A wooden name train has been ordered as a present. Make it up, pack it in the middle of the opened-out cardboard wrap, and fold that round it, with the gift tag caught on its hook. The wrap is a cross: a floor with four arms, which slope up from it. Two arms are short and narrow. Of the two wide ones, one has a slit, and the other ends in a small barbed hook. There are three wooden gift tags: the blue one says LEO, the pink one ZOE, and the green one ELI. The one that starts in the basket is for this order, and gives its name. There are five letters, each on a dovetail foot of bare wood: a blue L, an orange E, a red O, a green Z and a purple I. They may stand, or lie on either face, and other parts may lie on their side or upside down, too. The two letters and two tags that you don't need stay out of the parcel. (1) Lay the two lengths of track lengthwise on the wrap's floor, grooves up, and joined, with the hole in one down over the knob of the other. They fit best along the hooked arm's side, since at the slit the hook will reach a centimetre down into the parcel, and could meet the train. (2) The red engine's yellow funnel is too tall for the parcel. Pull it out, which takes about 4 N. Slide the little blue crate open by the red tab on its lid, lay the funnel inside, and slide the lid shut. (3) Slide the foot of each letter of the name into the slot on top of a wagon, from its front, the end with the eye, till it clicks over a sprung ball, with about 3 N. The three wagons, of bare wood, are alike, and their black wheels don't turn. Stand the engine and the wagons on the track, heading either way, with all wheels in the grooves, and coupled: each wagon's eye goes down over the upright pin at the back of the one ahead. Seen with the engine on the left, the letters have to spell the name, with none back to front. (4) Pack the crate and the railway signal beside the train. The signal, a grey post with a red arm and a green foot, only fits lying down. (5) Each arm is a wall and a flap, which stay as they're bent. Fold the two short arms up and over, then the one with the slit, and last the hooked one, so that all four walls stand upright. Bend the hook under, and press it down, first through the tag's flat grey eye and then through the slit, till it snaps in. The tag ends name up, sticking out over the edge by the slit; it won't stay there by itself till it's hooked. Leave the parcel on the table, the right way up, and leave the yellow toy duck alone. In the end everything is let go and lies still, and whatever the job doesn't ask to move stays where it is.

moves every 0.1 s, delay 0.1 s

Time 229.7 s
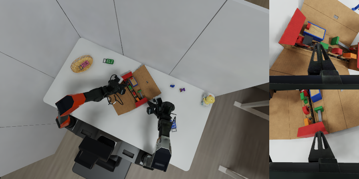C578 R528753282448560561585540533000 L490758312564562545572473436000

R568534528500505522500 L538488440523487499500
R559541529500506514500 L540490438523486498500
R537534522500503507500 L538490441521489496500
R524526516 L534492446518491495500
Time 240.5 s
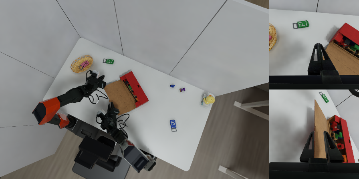C578 R460751280483540590571442539021 L450740325537562570591492459000

R497511512
R499509509
R499506505499500500491
R500503503499500500491
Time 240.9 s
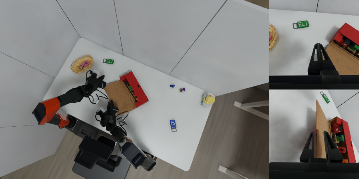C578 R459754283483540590570441539020 L450740325537562570591492459000

R500502501500501500495
hold
R499502500
R499502500
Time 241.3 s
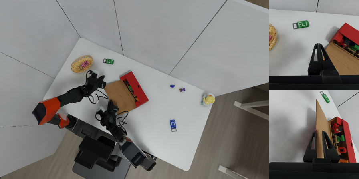C578 R459754284483540590570441539013 L450740325537562570591492459000

R500501500500500500487
R500501500500500500487
hold
hold
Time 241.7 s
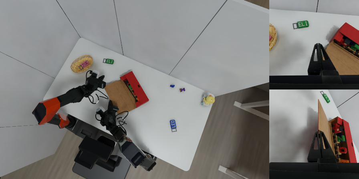C578 R459755284483540590570441539002 L450740325537562570591492459000

hold
hold
R501499500494500511498
R502498500487500522498
R506495502485500525498
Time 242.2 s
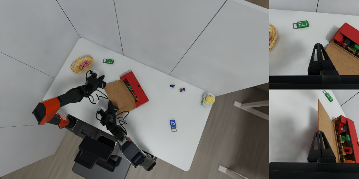C578 R458756283479544587576452543002 L450740325537562570591492459000

R507492503486501525498
R508494503486501525498
R508496503486501525498
R508498503486501526498
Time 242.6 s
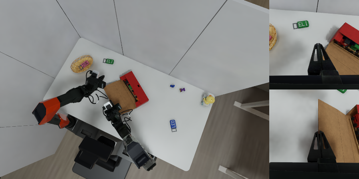C578 R458755284460551576587494549002 L450740325537562570591492459000

R508499503486501526498
R508501503486501525498
R508501504486501525498
R507503503485501525498
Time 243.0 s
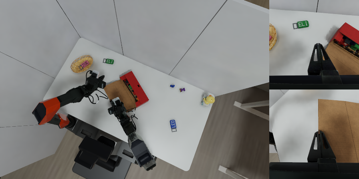C578 R459754284441546566581537546002 L450740325537562570591492459000

R507503504485502525498
R507504504489501518498
R507505503493501511498
R505504502496501506498
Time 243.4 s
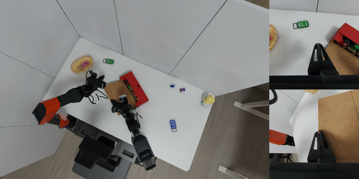C578 R460754284428537558564567537002 L450740325537562570591492459000

R503503501
R503502501500501500516
R503502501500501499516
R502502501500500499511
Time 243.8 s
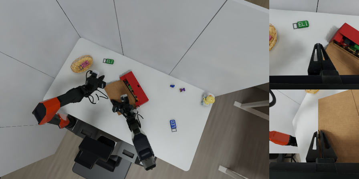C578 R461754285427535558562570535011 L450740325537562570591492459000

hold
hold
hold
hold
R508496493
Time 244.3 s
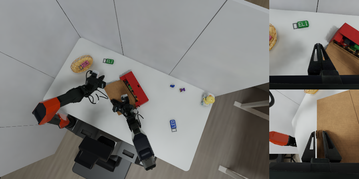C578 R461755285427536558562570535017 L450740325537562570591492459000

R516491486
R516490487
R512487491
R506491495
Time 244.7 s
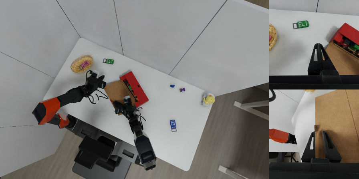C578 R465754281427537558563570534017 L450740325537562570591492459000

R503495498
R501497499
R500498499
hold
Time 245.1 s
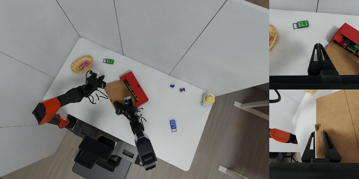C578 R467752281427536558562570534017 L450740325537562570591492459000

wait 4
R527497505486509504483 L503507474499507501500
R555495511472518509483 L506515448499514502500
R570488516470524511494 L503522435499518503500
R570487516471525511500 L499526436499519503500
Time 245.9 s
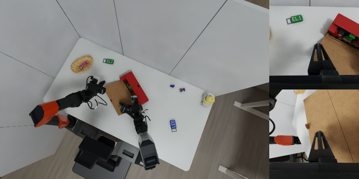C578 R479754281432547556560580504000 L451743313544562565586493449000

R566493514469524511500 L498532439500521502500
R564497514468524512500 L499536441501523501500
R561500514469524513500 L507540451504523499500
R560506513468524514500 L516539461506523497500
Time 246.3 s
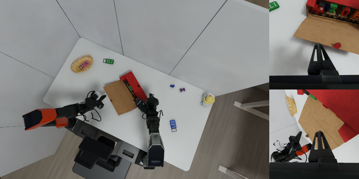C578 R502751285440561552538578451000 L452754291561560552567495426000

R553508512471522513500 L520537468504520499500
R547510512473520512500 L521536470502517502500
R532510510481514509500 L515526477501511503500
R522510509488509505500 L508520482500507504500
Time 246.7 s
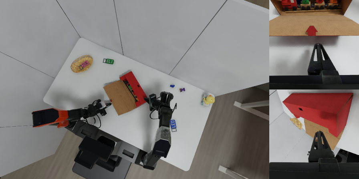C578 R520751288442569543508558419000 L460766279574556538547499412000

R510508505493504503500 L503510490500504502500
R504504504497502501500 L501504496
R502503502 L499503499
R501501502 L499503499
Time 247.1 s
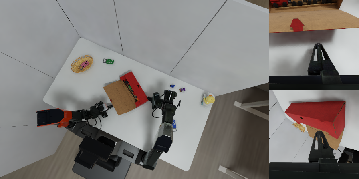C578 R524753290442570540501551414000 L462769275575557535543500410000

L500503499
L500502499
hold
hold
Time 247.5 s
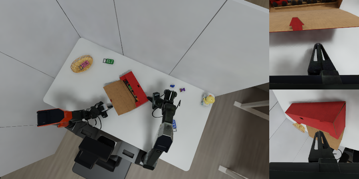C578 R524753290442570541501550414000 L462769275574557535542500409000

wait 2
R498510497
R496520494
R496521493
R497516495
R498511498
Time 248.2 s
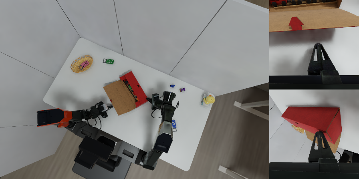C578 R524759289442570541500551414000 L462769275574557535542500409000

R498510498
R499510498
R499509497
R499509497
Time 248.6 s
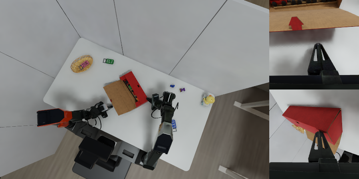C578 R524759289442569543500553415000 L462769275574557535542500409000

R499509498
R499509498
R499509498
R499509498
R499509498
R499509498 L503493503
R499509498 L505486505
R499509498 L508481507500499499500
R499509498 L508479507
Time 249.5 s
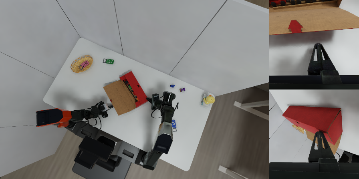C578 R524759289442569543500553415000 L463768275573559534542501409000

R499509498 L508480506
R499509498 L508480506
R499509498 L509480506
R499509498 L510479507
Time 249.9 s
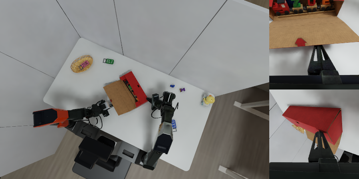C578 R524759289442569543500553415000 L466762277573559534542500409000

R499509498 L511478508
R499509498 L512476509
R499509498 L513479509
R499509498 L514482509
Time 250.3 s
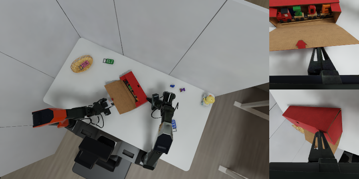C578 R524759289442569543500553415000 L469755279573559534542500409000

R499509498 L514483509
R499509498 L514484509
R499509498 L515485510
R499509498 L515486510
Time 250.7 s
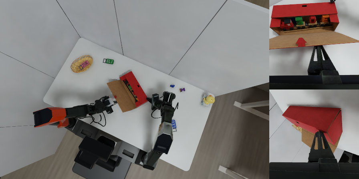C578 R524759289442569543500553415000 L474749282573559534542500409000

R499509498 L516487511
R499509498 L516487511
R499509498 L517488511
R499509498 L517490511
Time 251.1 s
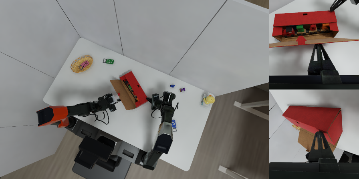C578 R524759289442569543500553415000 L480745285574559534542500409000

R499509497 L517491511
R499509497 L517491511
R499509497 L518493512
R499509498 L518494512
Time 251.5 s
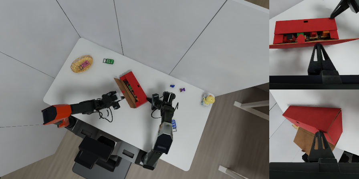C578 R524759289442569543500553415000 L486743289574559534542500409000

R499509498 L518496512
R499509497 L518496512
R499509497 L518498513
R499509497 L519499513
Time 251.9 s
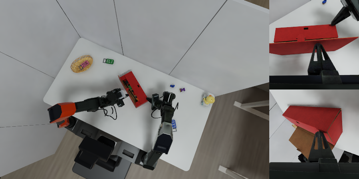C578 R524759289442569543500553415000 L493742292574558534542500409000

R499509498 L519502513
R499509498 L519504513
R499509497 L517507512
R499509497 L517508512
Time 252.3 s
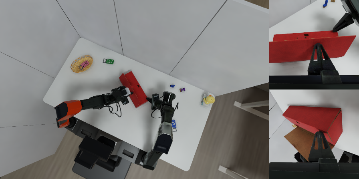C578 R524759289442569543500553415000 L500743296574558534542500409000

R499509498 L515510511
R499509497 L514512510
R499509497 L512514509
R499509498 L511516509
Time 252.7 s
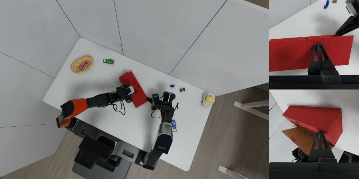C578 R524759289442569543500553415000 L506747300574558534542500409000

R499509497 L508517507
R499509497 L506517506
R499509498 L503513505
R499509497 L502510504
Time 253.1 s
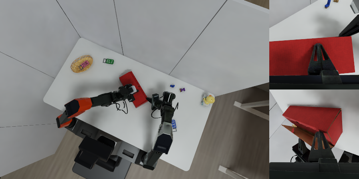C578 R524759289442569543500553415000 L509752301575557534542500409000

R499509497 L500506503
R499509497 L500504503
R499509498 L499503502
R499509497 L499503502
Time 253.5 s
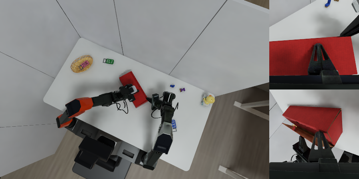C578 R524759289442569543500553415000 L510753302575557534542500409000

R499509497 L499503502
R499509498 L499503502
R499509497 L499503502
R499509497 L499503502
R499509498
R499509498
R499509497
